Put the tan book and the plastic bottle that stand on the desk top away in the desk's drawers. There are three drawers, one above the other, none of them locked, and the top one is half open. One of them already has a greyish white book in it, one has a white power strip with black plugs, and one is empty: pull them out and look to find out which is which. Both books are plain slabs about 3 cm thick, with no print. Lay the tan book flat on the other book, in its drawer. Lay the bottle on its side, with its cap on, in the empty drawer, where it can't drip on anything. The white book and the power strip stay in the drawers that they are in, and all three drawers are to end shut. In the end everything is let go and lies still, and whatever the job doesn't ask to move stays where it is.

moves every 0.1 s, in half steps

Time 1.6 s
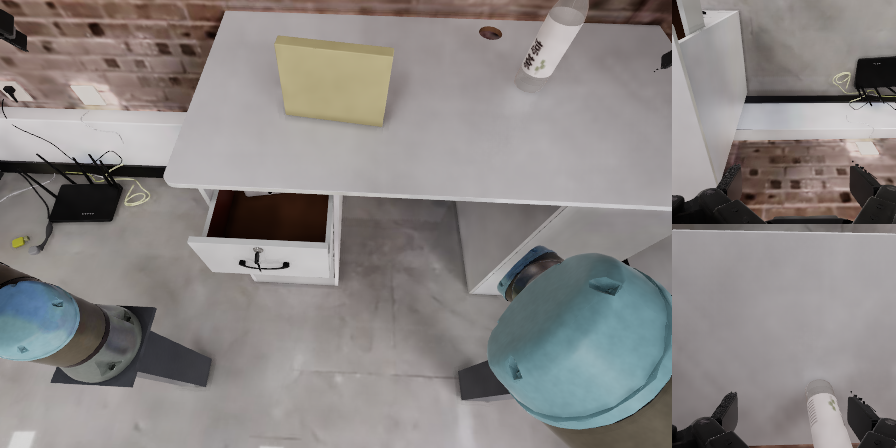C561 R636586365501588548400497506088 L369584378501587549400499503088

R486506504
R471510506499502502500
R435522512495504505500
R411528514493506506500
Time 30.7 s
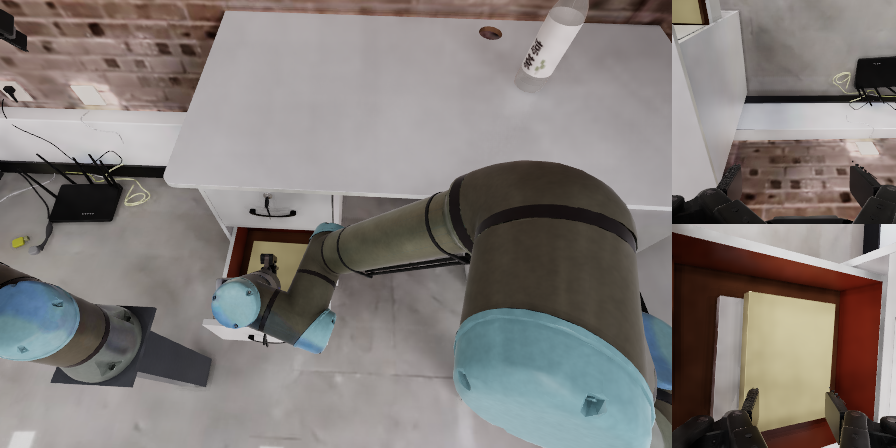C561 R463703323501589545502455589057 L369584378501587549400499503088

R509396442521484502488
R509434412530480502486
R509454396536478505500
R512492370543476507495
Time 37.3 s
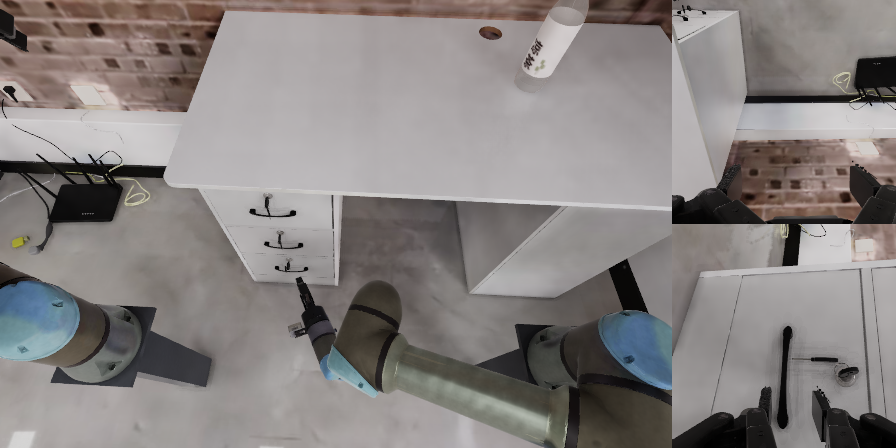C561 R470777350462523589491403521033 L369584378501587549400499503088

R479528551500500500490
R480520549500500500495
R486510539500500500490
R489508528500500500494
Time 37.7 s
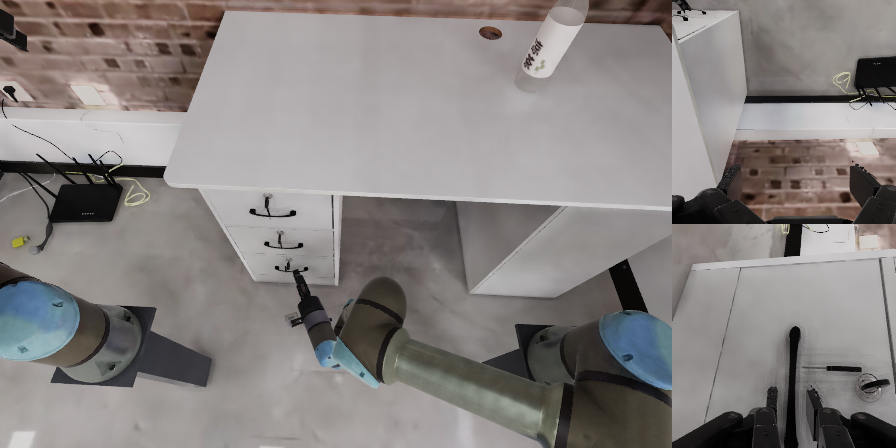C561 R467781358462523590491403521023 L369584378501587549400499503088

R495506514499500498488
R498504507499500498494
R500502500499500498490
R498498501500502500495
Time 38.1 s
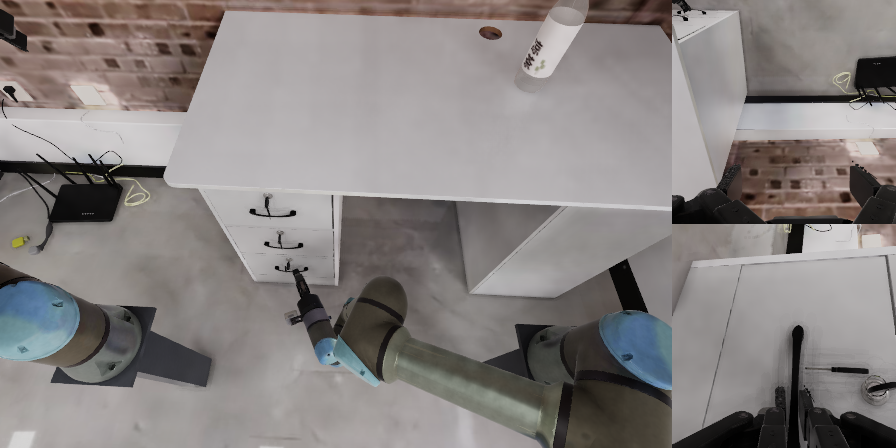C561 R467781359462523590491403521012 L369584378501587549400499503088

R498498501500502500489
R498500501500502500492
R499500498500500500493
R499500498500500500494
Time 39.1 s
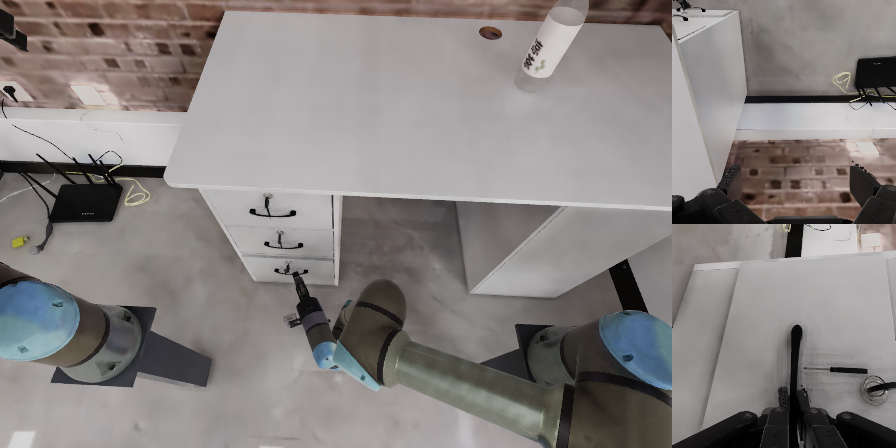C561 R467781356463523590491403521009 L369584378501587549400499503088

R494500410
R492500380
R491500370
R491500361
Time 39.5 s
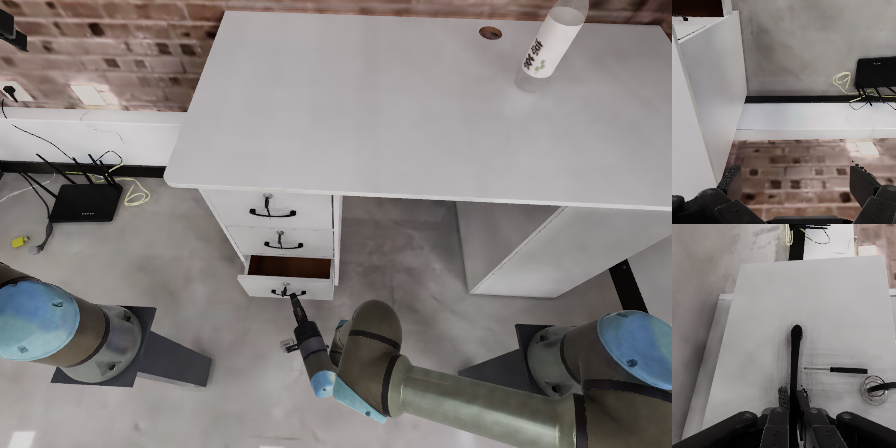C561 R465781335463523590491403521009 L369584378501587549400499503088

R492500363
R492500363
R492500363
R491500370
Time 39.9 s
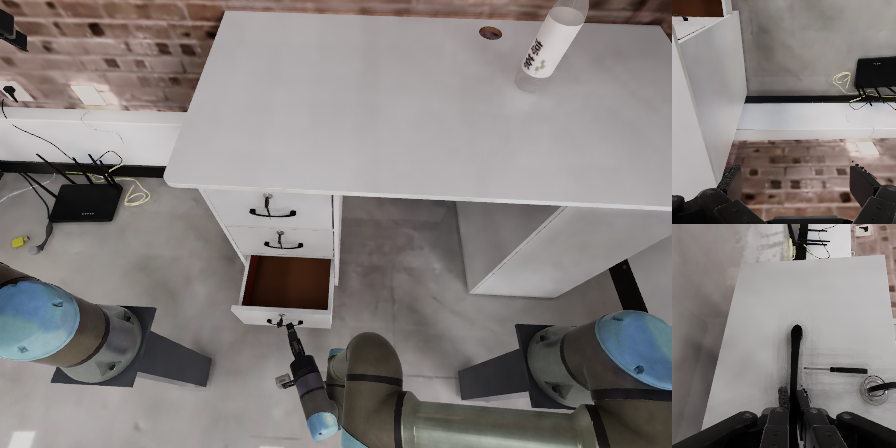C561 R464781311463523590491403521009 L369584378501587549400499503088

R493500375
R494500404
R496500426
R497500459
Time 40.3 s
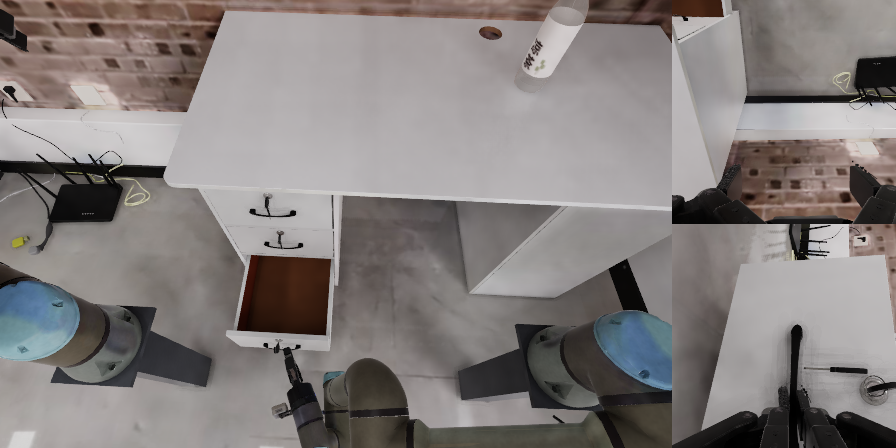C561 R463781294463523590491403521009 L369584378501587549400499503088

R498500471
R499500488500500500528
R500500492500500500528
R499500498500500500527
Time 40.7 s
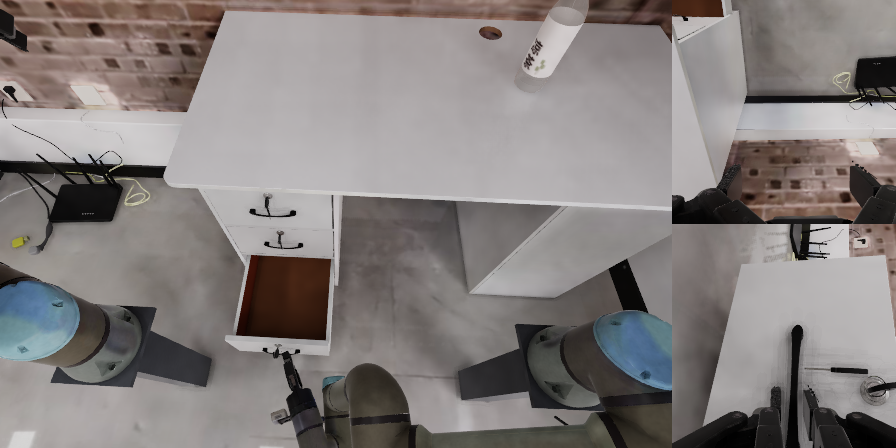C561 R463781291463523590491403521020 L369584378501587549400499503088

R499500498500500500516
hold
hold
hold
R506492484
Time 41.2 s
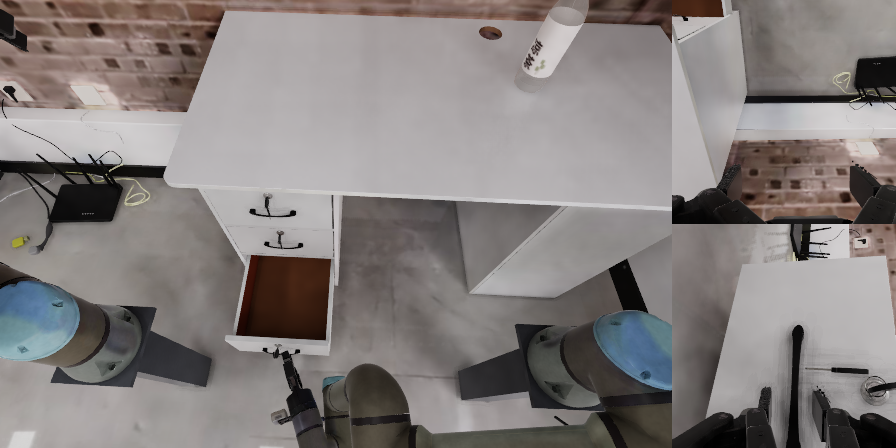C561 R463781291463523590491403521036 L369584378501587549400499503088

R514484467498500501500
R525468439495500497500
R531458425493500496500
R537430432494500493500
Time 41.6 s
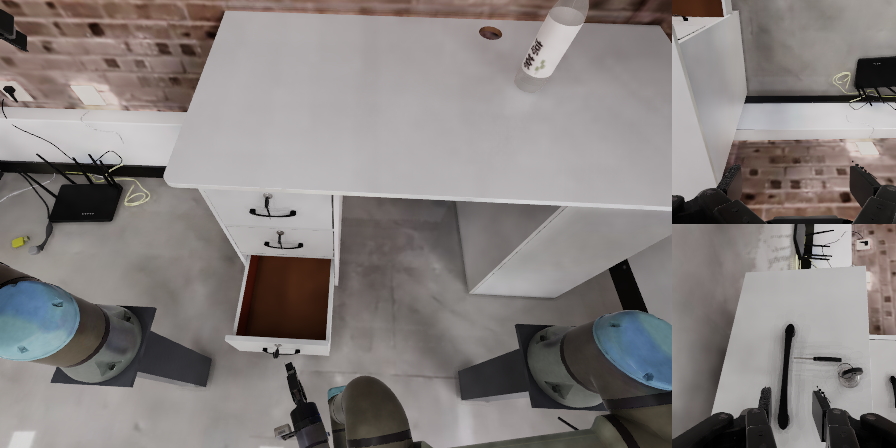C561 R467777282463526589489403523036 L369584378501587549400499503088

R539408452495500491500
R540372481496500486500
R542352495495500483500
R540338510497500480505
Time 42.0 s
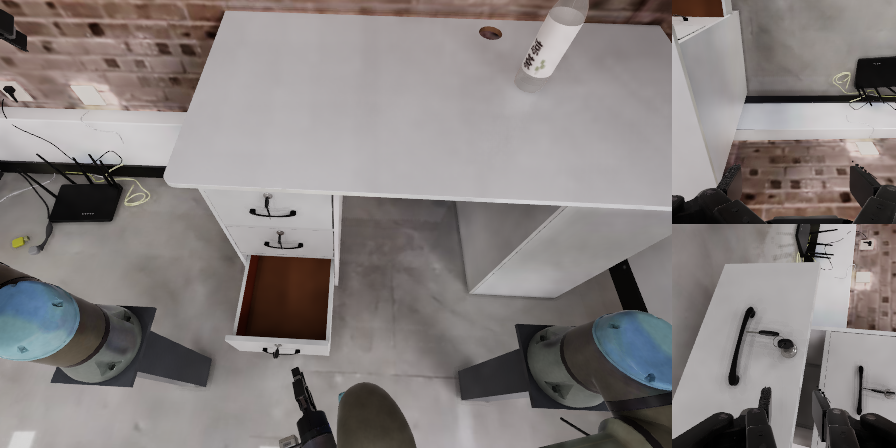C561 R474756276465531589482405526036 L369584378501587549400499503088

R539336514499502480505
R538338517499502480506
R540338516499502480500
R540338518497500480500
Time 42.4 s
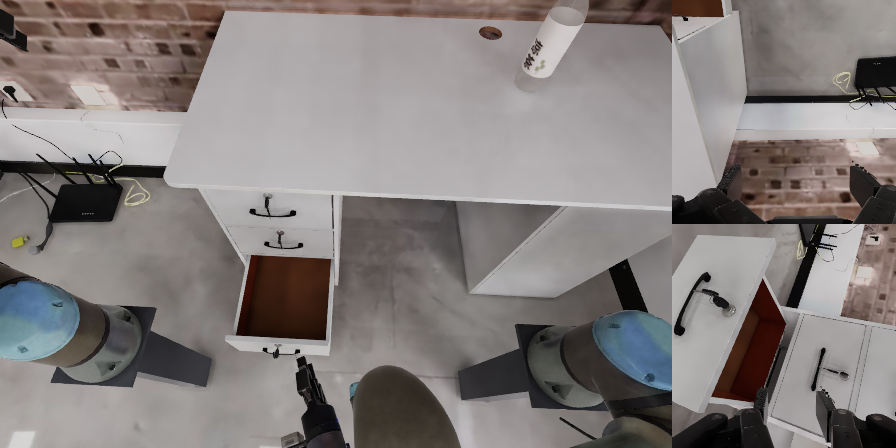C561 R482723279471537588468409527042 L369584378501587549400499503088

R540336518497502482500
R542336518499502480505
R540338518499502480505
R543338519499500480506
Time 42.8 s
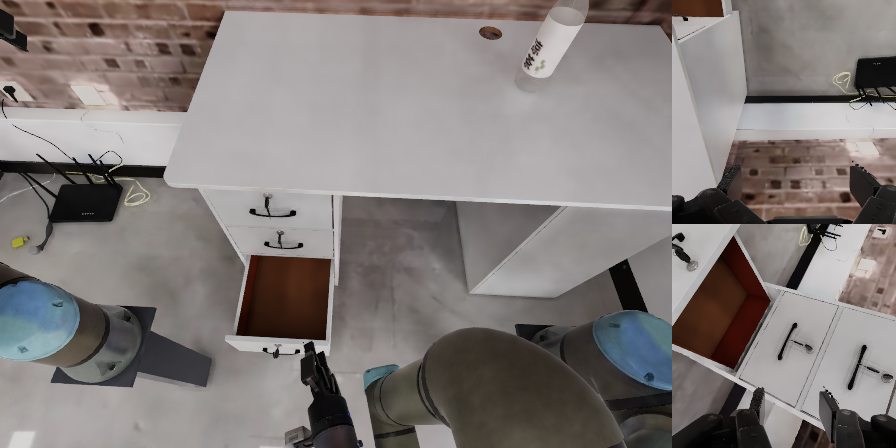C561 R490693282477541588457414528047 L369584378501587549400499503088

R543338519497500480500
R545340521499500480500
R546340525499502480500
R552342529498502478505
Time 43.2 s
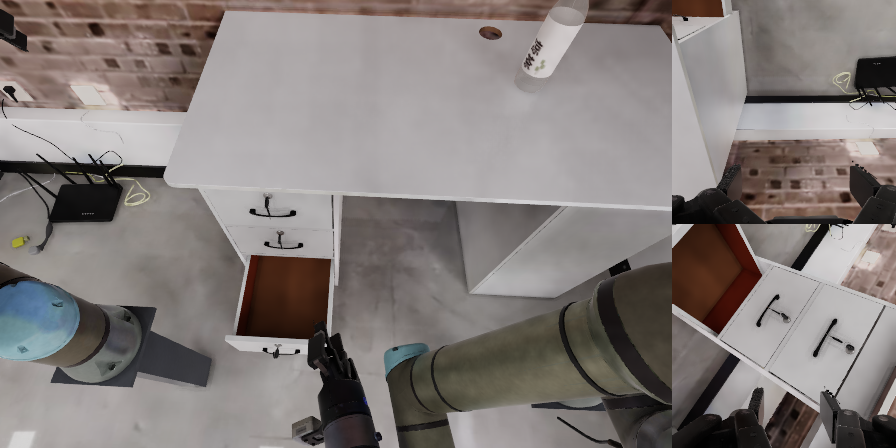C561 R497668285481544588448420529049 L369584378501587549400499503088

R555342533496502478505
R561348539498502476506
R564352545498502476500
R571358555498502476500
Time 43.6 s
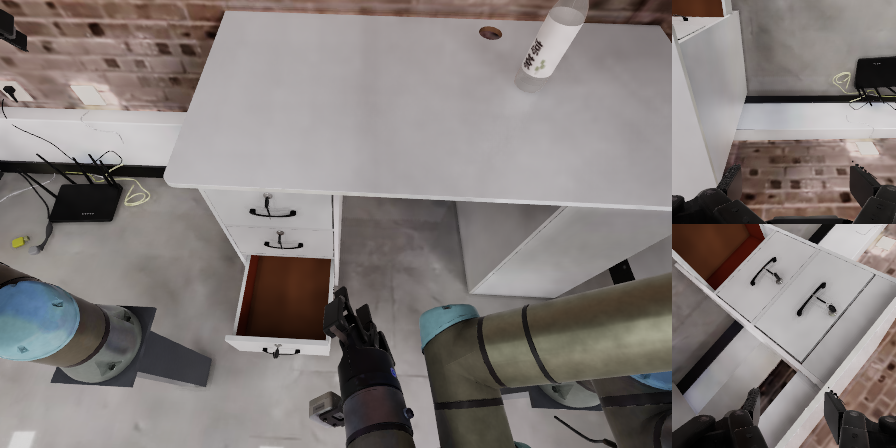C561 R509636293491548587436430531055 L369584378501587549400499503088

R575362560498500476500
R582372571497500474506
R585376576497502474506
R595392590496502472509
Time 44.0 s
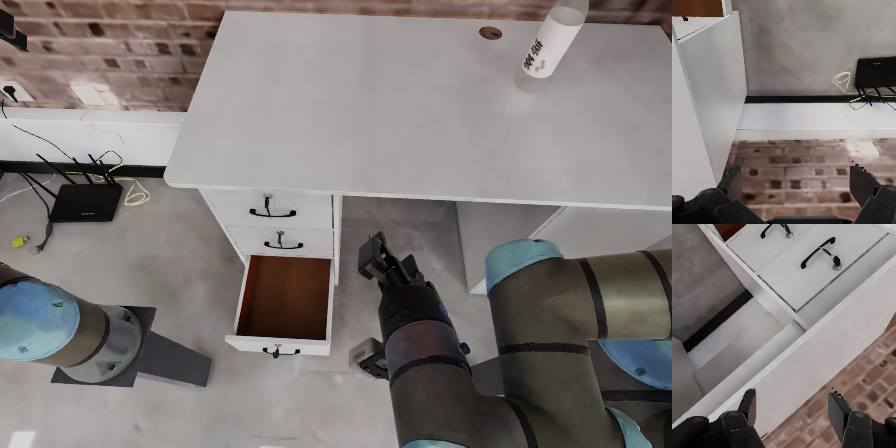C561 R522615304498550586426441533061 L369584378501587549400499503088

R601402595496502472500
R608422605496502472507
R609436609497502474500
R611456619497502474507
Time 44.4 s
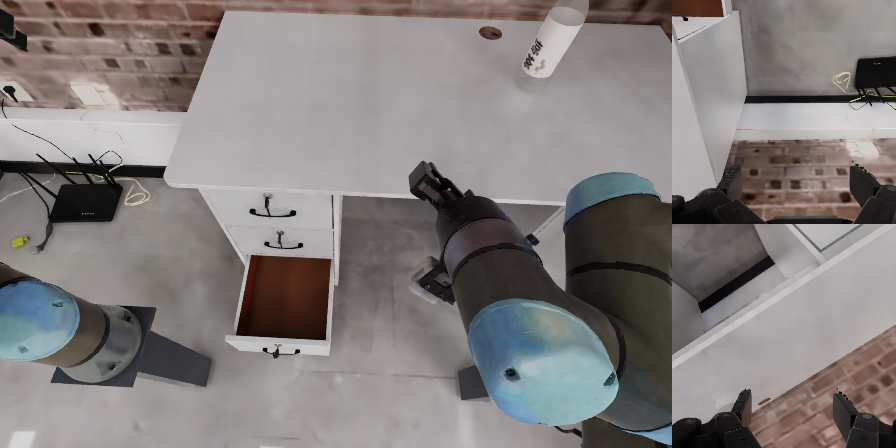C561 R543598325509551585417456535068 L369584378501587549400499503088

R614468622495502474500
R615486624495502474506
R613496625496502476500
R611504627498500476506
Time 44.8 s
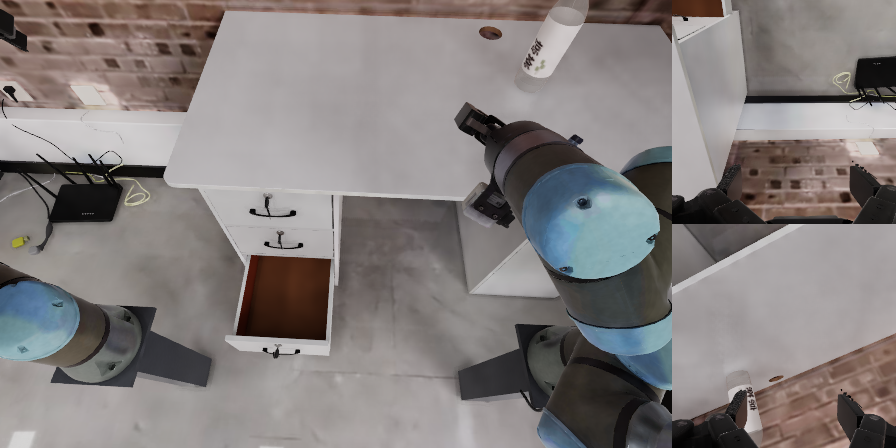C561 R563595348518551584412470537075 L369584378501587549400499503088

R612506629496502476500
R612510629496500476506
R610512628496502478500
R608516628496500478506
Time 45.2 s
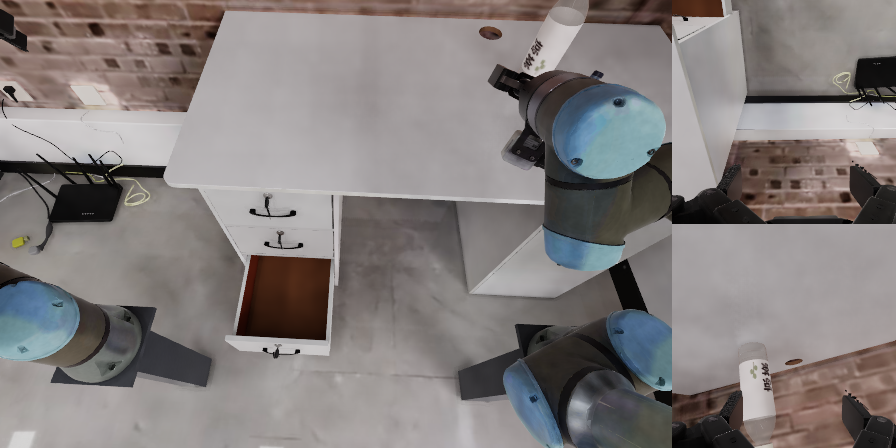C561 R583597371525550583409484538081 L369584378501587549400499503088

R606518631497502480500
R605520633497502480506
R603520634497502482500
R593528626498500484500
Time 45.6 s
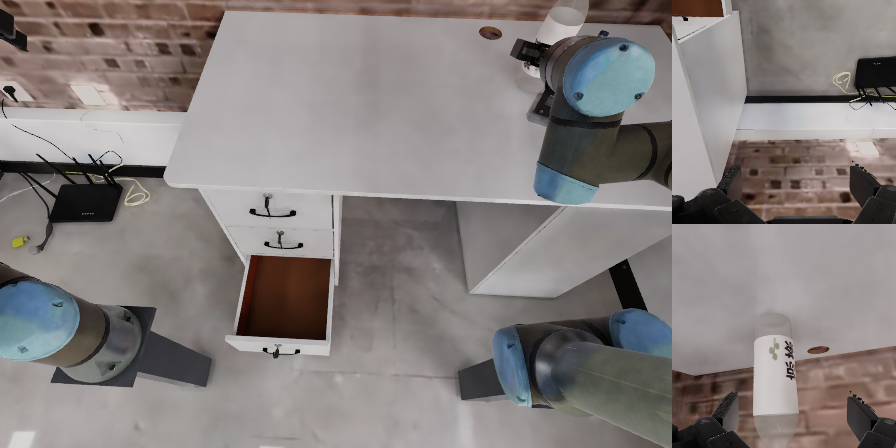C561 R602600395532548582408496539087 L369584378501587549400499503088

R582532619499500488500
R555530587500500492500
R536524563
R514514527
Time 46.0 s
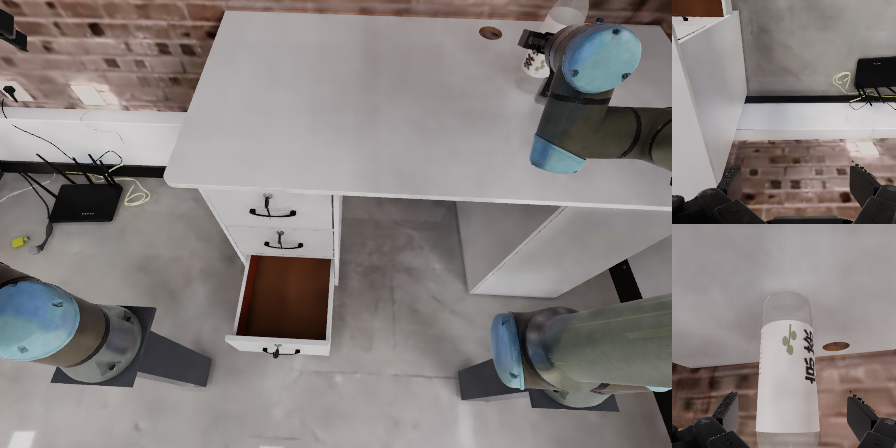C561 R612605410534547582408500539087 L369584378501587549400499503088

R508508512
hold
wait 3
R505508511
R510512520
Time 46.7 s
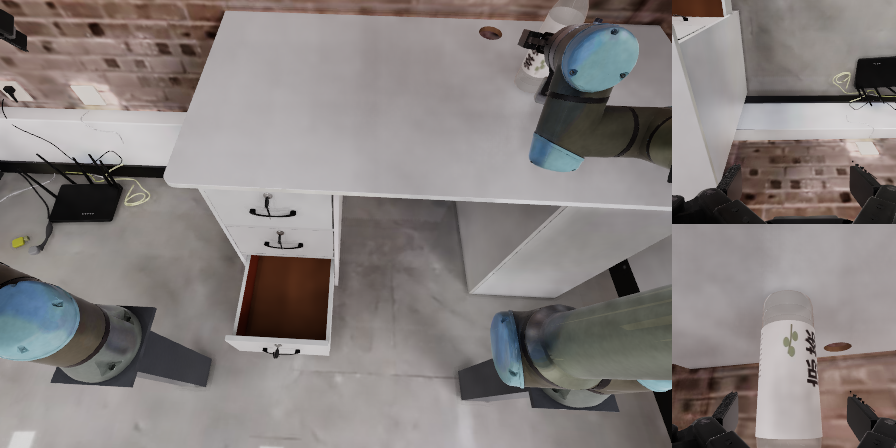C561 R612606411534547581408500539087 L369584378501587549400499503088

R518526545
R524532558
R526536565
R524532558
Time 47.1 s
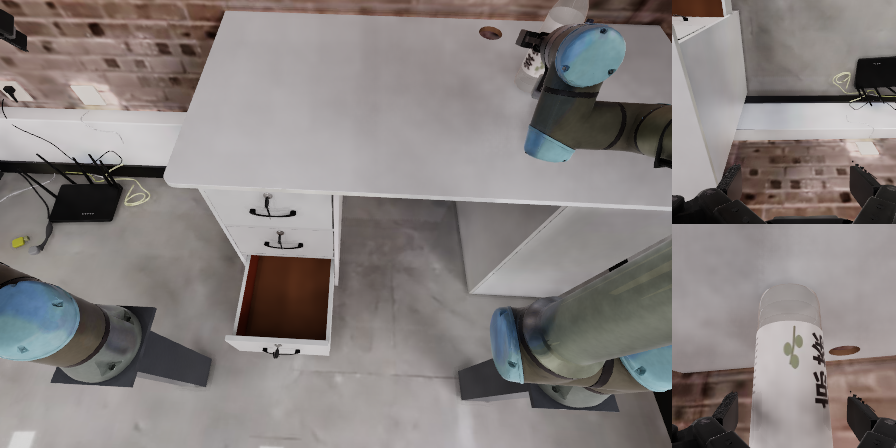C561 R616612421534547581408500539087 L369584378501587549400499503088

R518524543
R515518531
R506506515500500500460
R502502508500500500460
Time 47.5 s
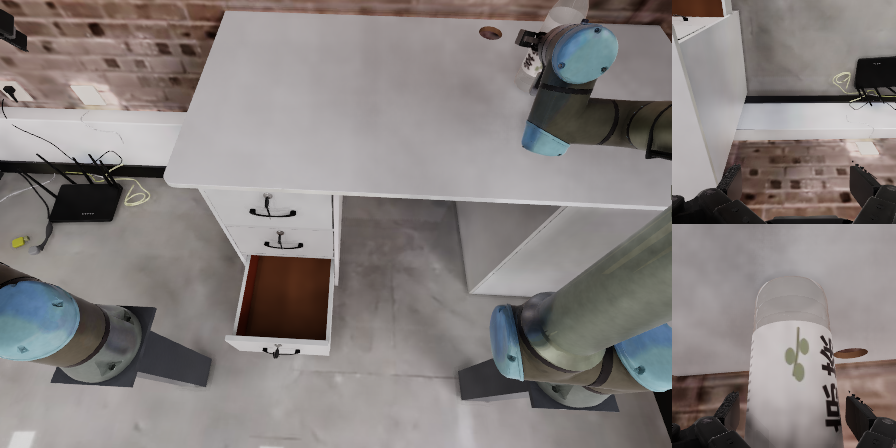C561 R619615426534547581408500539077 L369584378501587549400499503088

R501498502500500500460
R501498502500500500460
R500498500500500500460
R500498500500500500460
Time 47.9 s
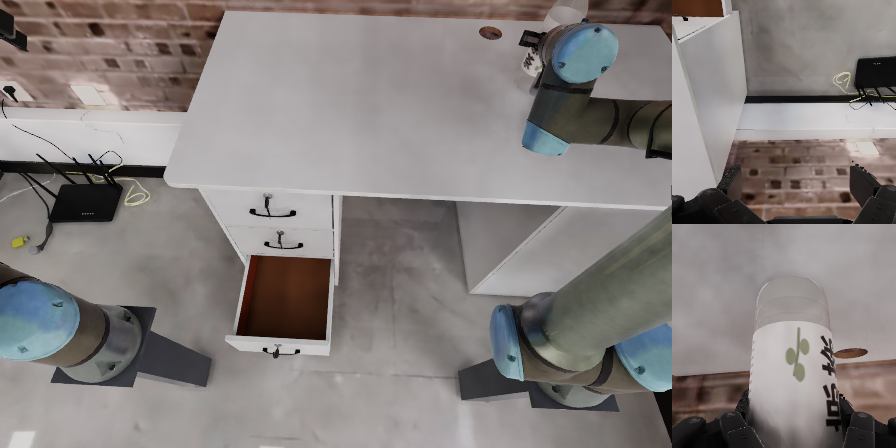C561 R619615426534547581408500539064 L369584378501587549400499503088

R500498500500500500460
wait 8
R499486498
R499470496
R487442483499496498490
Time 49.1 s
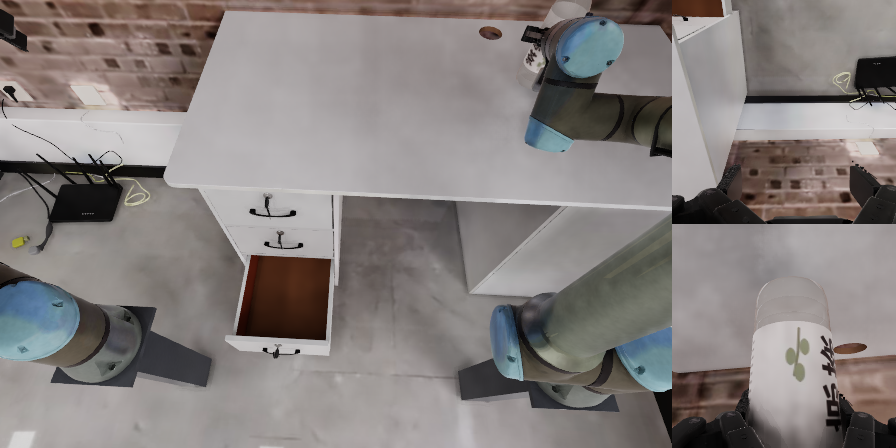C561 R619611426534547581408501539064 L369584378501587549400499503088

R478428473496494495490
R445424451492482488490
R422434436489474484490
R395454419486464479490
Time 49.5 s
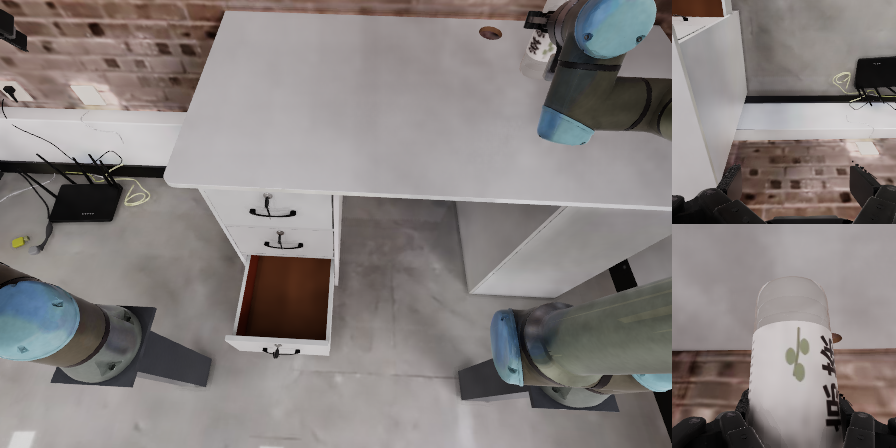C561 R608598417528548583404509527064 L369584378501587549400499503088

R385472413485462475490
R378490411484458473490
R378496411484458473490
R376506412482458474490
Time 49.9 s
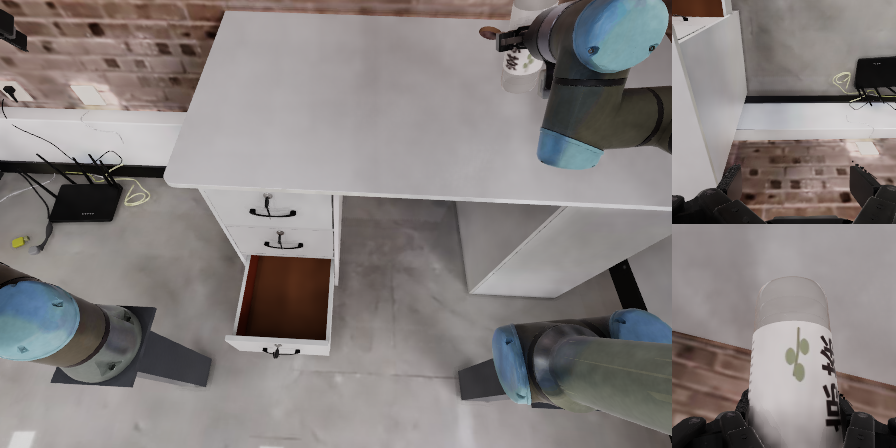C561 R587595401515553583404527500064 L369584378501587549400499503088

R374510412482458472490
R376516412482458472490
R376516412484458471490
R376514412484458473490
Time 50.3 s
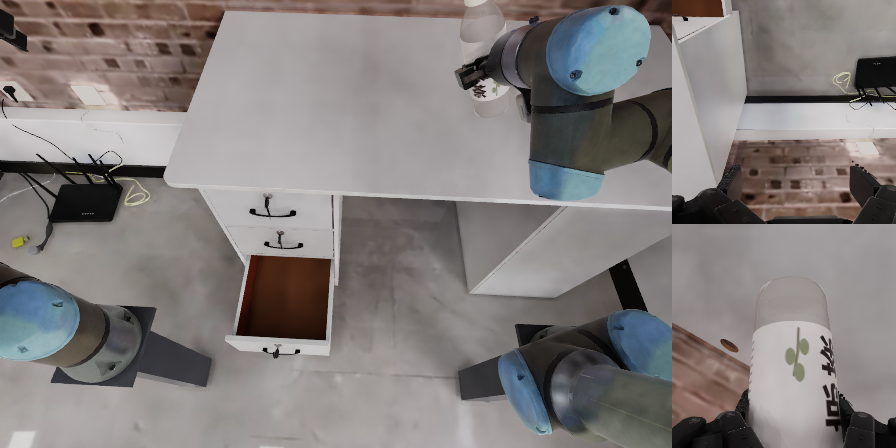C561 R567598387505560580412540475064 L369584378501587549400499503088

R375512414484456473490
R377512413482456474490
R377512413482458472490
R377514413482458472490
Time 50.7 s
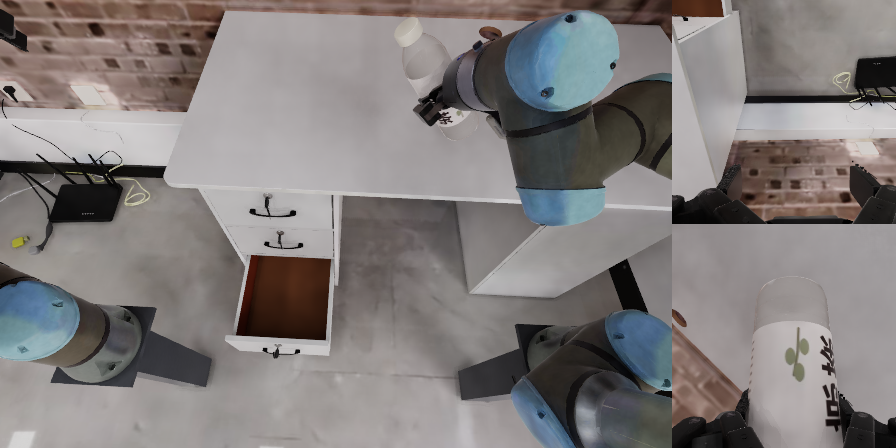C561 R542600369494569572433550446064 L369584378501587549400499503088

R377516413484458471490
R377520413484458473490
R377522413484458473490
R377530415484458473490
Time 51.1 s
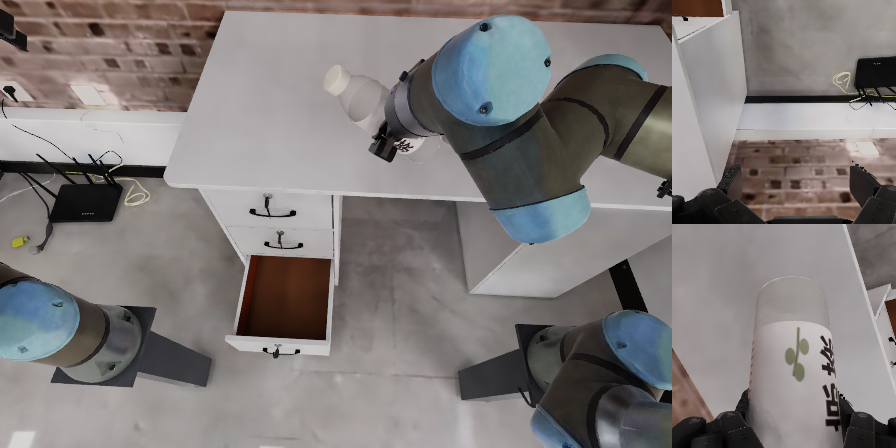C561 R519603353488578562459553426064 L369584378501587549400499503088

R379536415484458471490
R382548416484460471490
R385556420484460471490
R390572424486460473490
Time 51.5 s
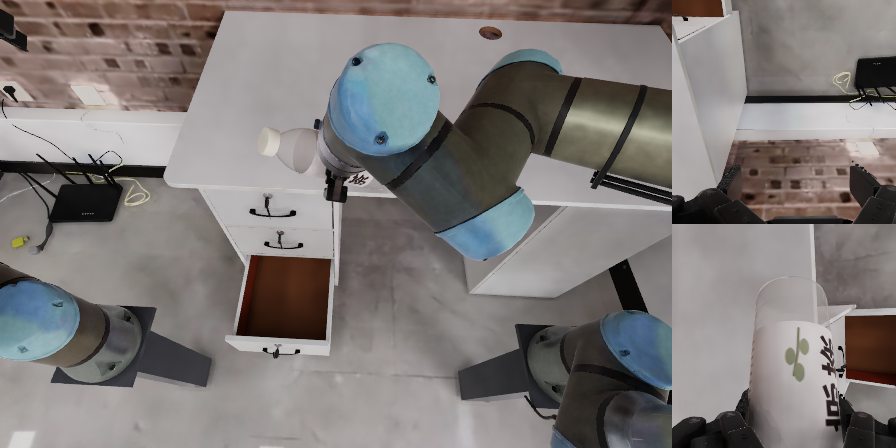C561 R500610340488585552485550415064 L369584378501587549400499503088

R393580426486462473490
R400594432489464474490
R406602439489468474490
R417618448491470475490
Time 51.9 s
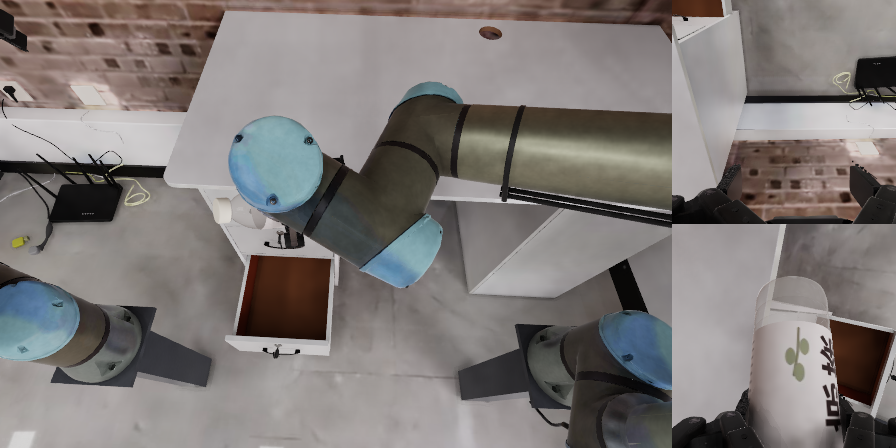C561 R482626327492590543513544411064 L369584378501587549400499503088

R423622453494474477490
R436632462497476480490
R443636466497478482490
R454644475498482484490
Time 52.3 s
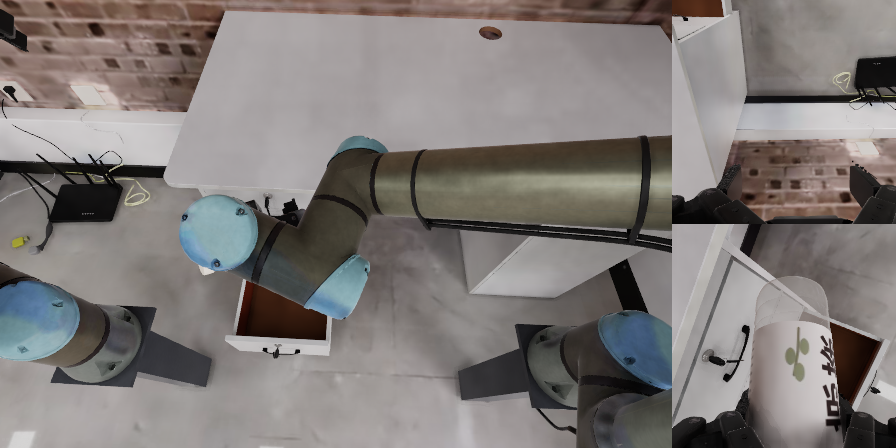C561 R468652319498592539534537414064 L369584378501587549400499503088

R461648480498486486490
R470650490501488487490
R477650492503490489490
R484654496503492489490
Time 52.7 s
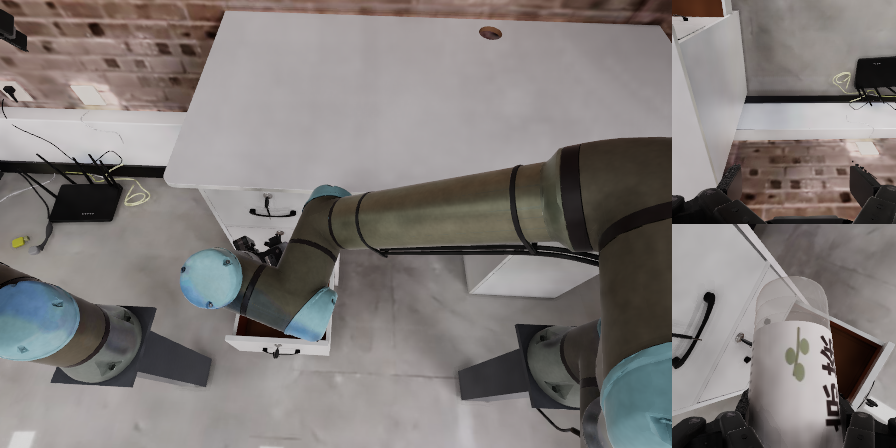C561 R463678318502592540543535417064 L369584378501587549400499503088

R489654497504492491490
R489654499504492491490
R489652499504494491490
R491640498504496491490
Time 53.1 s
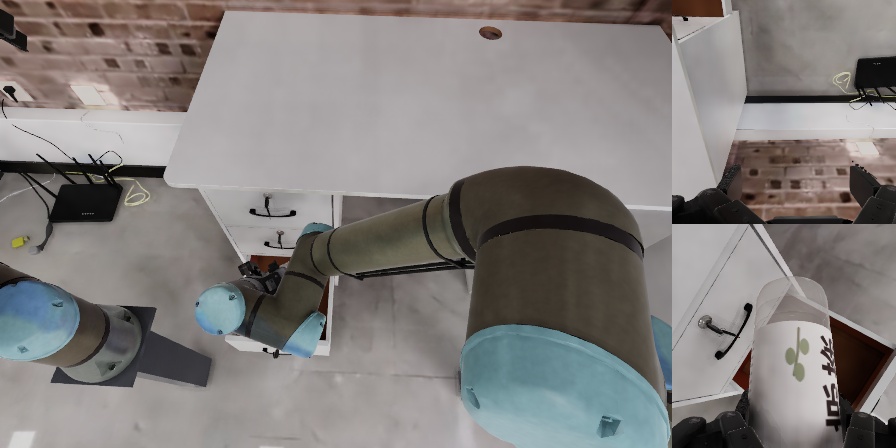C561 R461702318505591542548534419064 L369584378501587549400499503088

R492624500504496493490
R494588500503496495490
R496564499501496496490
R499530498
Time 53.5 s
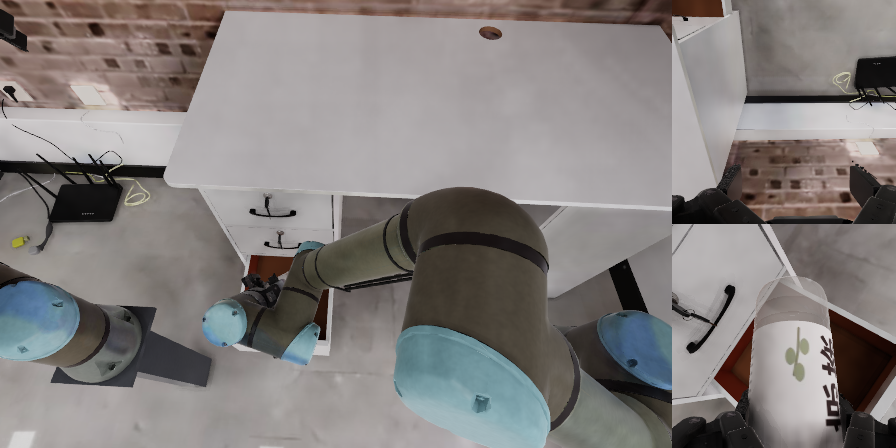C561 R459720318507590543551534421064 L369584378501587549400499503088

R501516498
hold
hold
hold
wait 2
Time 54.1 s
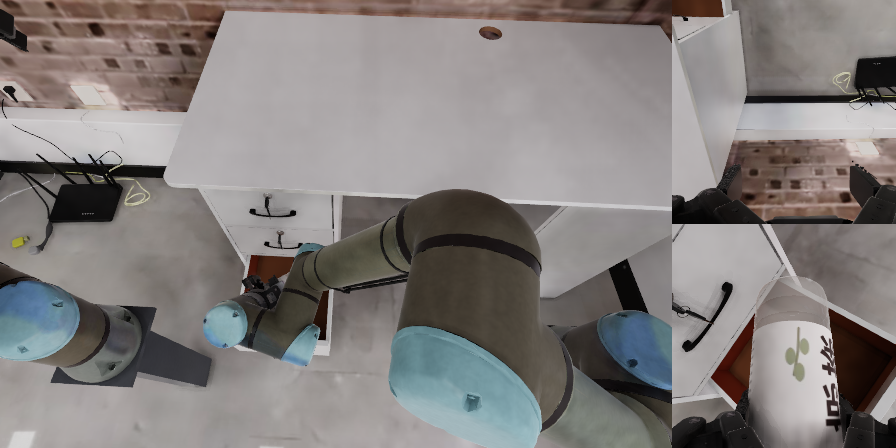C561 R460721318507590543552534421064 L369584378501587549400499503088

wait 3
R500514506
R501528512501500498490
R501564527503498495490
R502586537504498493490
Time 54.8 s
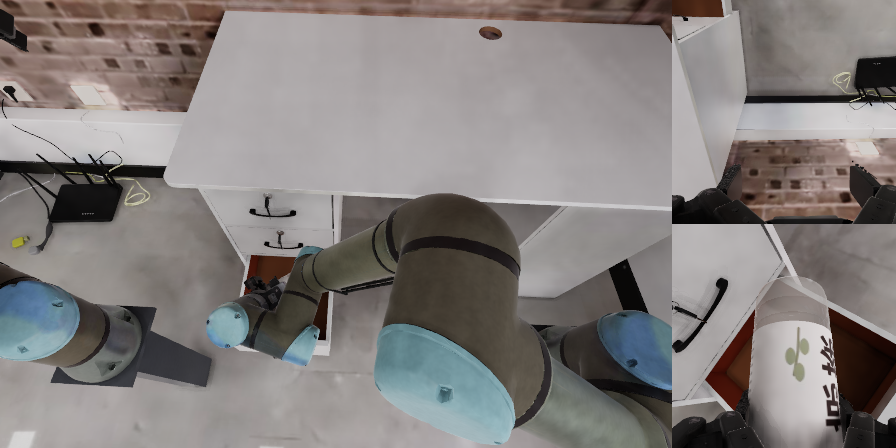C561 R460729320509589544553533422064 L369584378501587549400499503088

R502608545506494490490
R502612545506492490490
R502616547503484489490
R502618545501480487490
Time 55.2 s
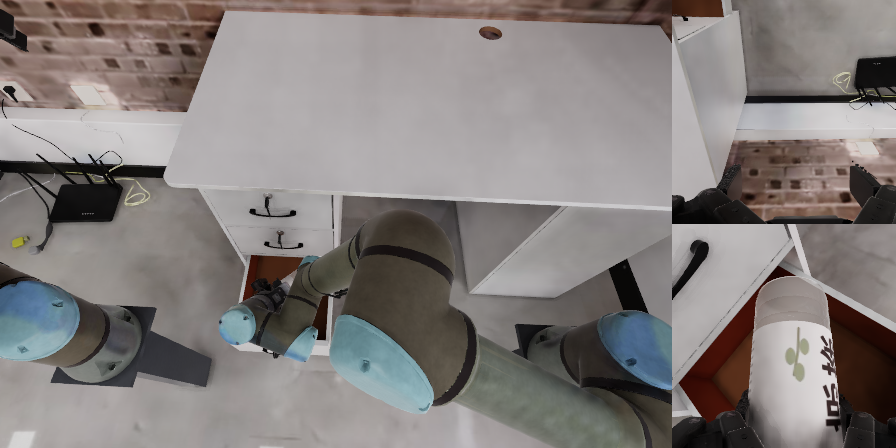C561 R460750328512587547561531427064 L369584378501587549400499503088

R501616543500468484490
R501618541497460482490
R501608535494450479490
R500598529492446479490
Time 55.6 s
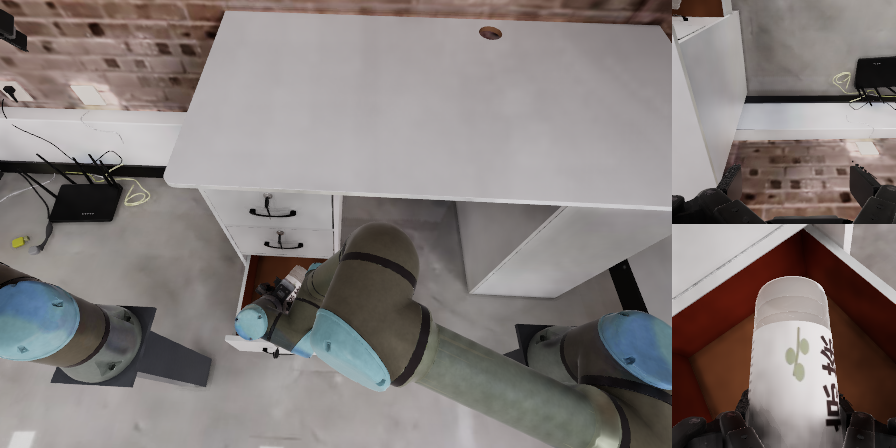C561 R461770334509587548581521445064 L369584378501587549400499503088

R498588521492444477490
R499584521492444477490
R498574517494450479490
R499564513495454481490
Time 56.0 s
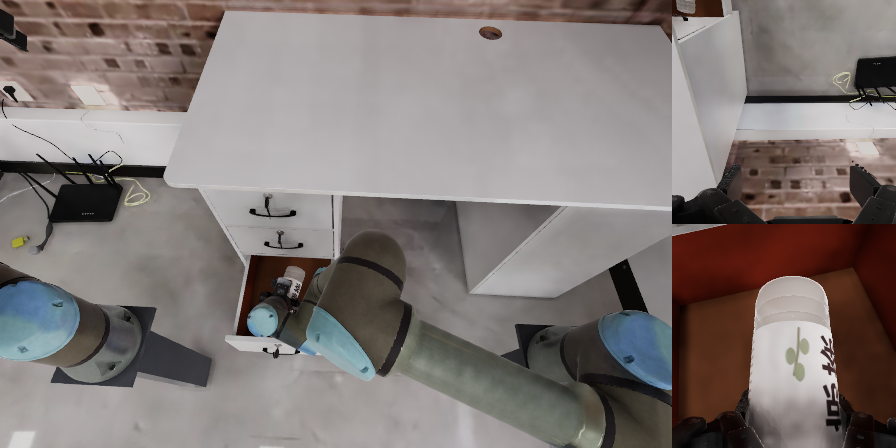C561 R461785337506588547597507476064 L369584378501587549400499503088

R498552507498464484490
R500544506499470488490
R499534504500482494490
R499526504499488498490
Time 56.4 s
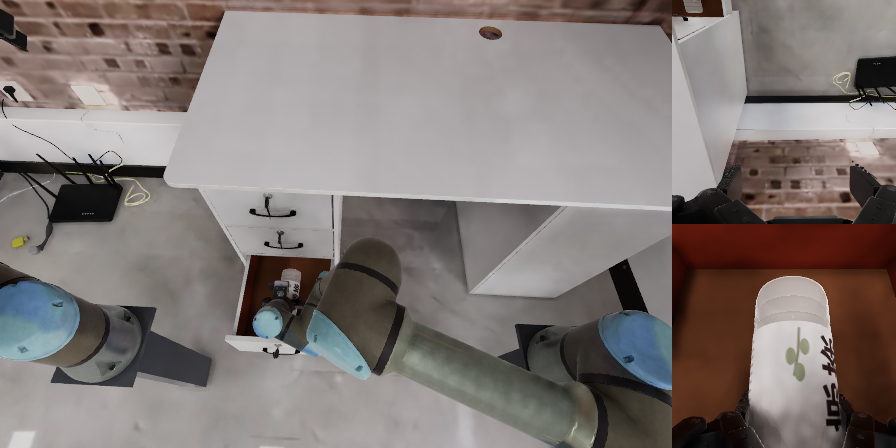C561 R461793338504588547600500493064 L369584378501587549400499503088

R499514502500494500524
R499506502500498500524
R499502502500500500524
R499502502500502500517
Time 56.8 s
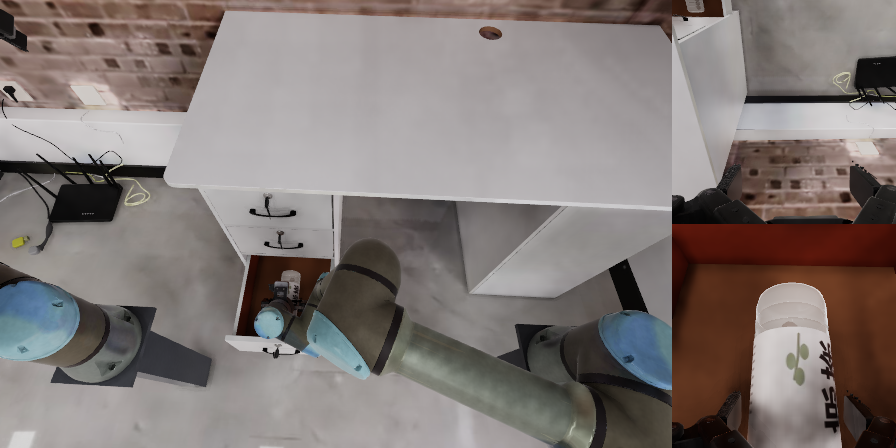C561 R461794338503588547600500495085 L369584378501587549400499503088

R500500500500500500505
hold
hold
hold
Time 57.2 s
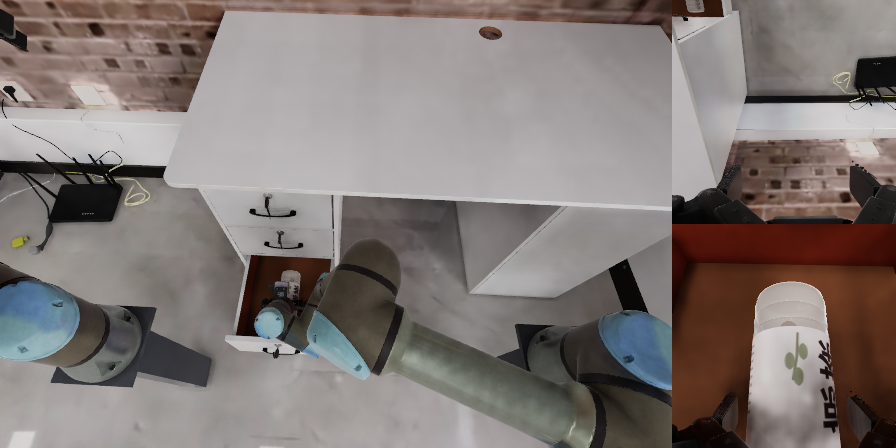C561 R461794338503588547600499494087 L369584378501587549400499503088

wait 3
R497484497
R498470492
R499434482
R501410473
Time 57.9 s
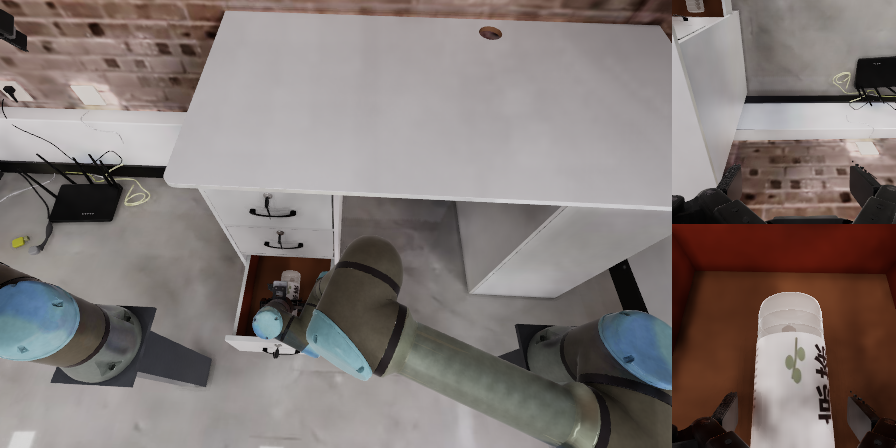C561 R461790337503588547600500495087 L369584378501587549400499503088

R499390467499482490500
R501392465501464481500
R501400466502444468489
R502410468503438466489
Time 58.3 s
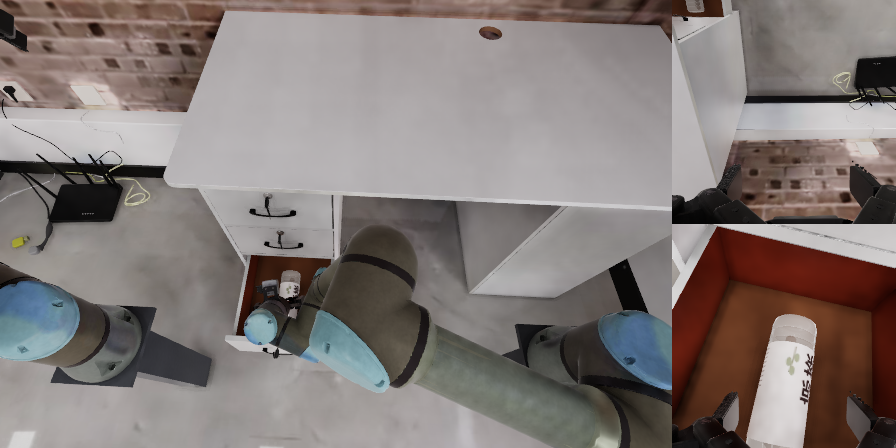C561 R461770331503588548599490513087 L369584378501587549400499503088

R503418472502434462484
R505420472500434463494
R505422472502434462488
R502422470502434462494
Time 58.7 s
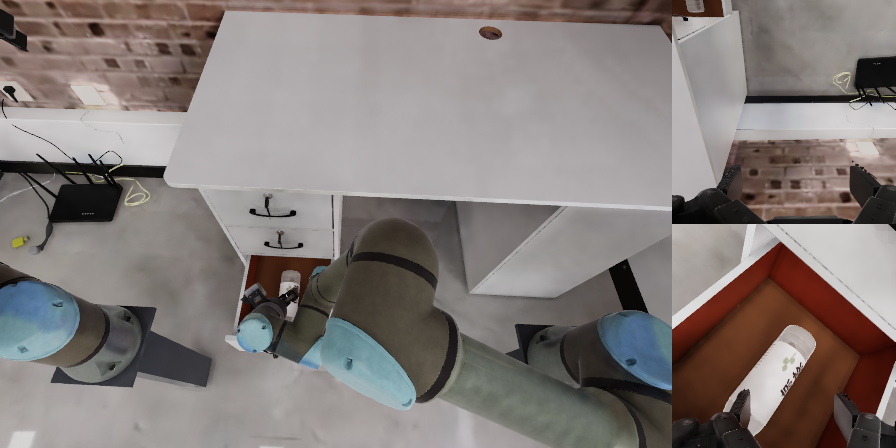C561 R461755326503587550580468551070 L369584378501587549400499503088

R505426464506434463487
R505430459506434463493
R508438446513434463486
R508442438515434465493
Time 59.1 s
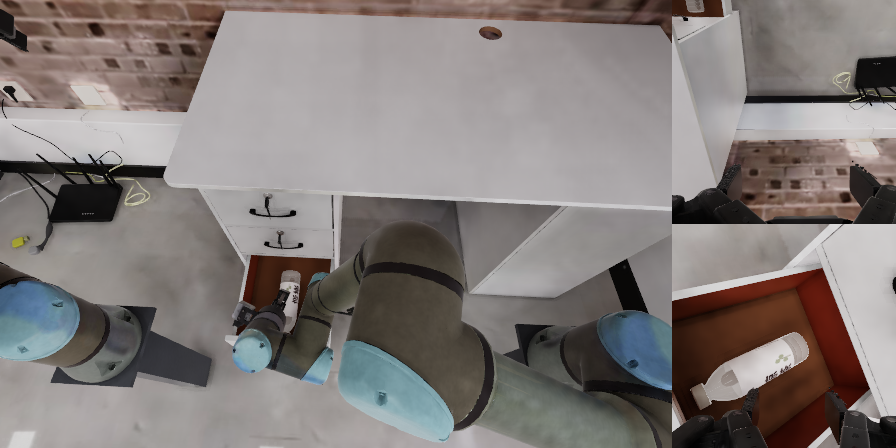C561 R462741317500583556538448577053 L369584378501587549400499503088

R510458416525438468489
R513470403528440474500
R517496379538448481492
R524518367542452486500
